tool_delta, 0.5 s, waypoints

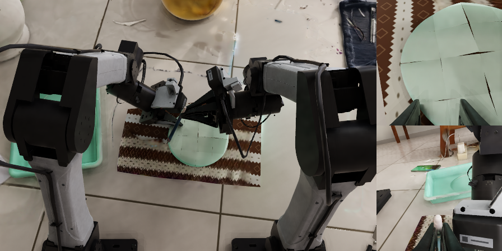R 6 581 277, -99 9 -13, -11 19 98, 7. L -13 699 322, 76 63 -16, -23 4 -97, 34. Camera 718, 1 92 39, 100 -1 0

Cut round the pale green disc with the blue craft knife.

R493491509504494499493 L475514510495491496501
